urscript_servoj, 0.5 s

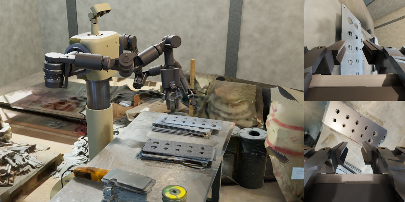R joints -8 111 48 -42 33 114 100, 472 -60 254, 13 -11 -99, -82 -57 -4, 31. L joints -88 -66 85 -112 -66 69 -20, 495 360 112, 54 -65 -54, 0 -64 77, 38. Camera 948 -1674 900, -32 88 -34, 94 34 0
servoj([-0.1334, 1.9313, 0.8386, -0.7306, 0.5757, 1.9959, 1.7390]) # right
rq_move(153) # right
servoj([-1.5386, -1.1501, 1.4782, -1.9578, -1.1508, 1.1963, -0.3534]) # left
rq_move(130) # left

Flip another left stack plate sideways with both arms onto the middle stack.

servoj([-0.1423, 1.9253, 0.8345, -0.7427, 0.5795, 2.0014, 1.7399]) # right
rq_move(148) # right
servoj([-1.5097, -1.1977, 1.4821, -1.9263, -1.1170, 1.1709, -0.3009]) # left
rq_move(124) # left
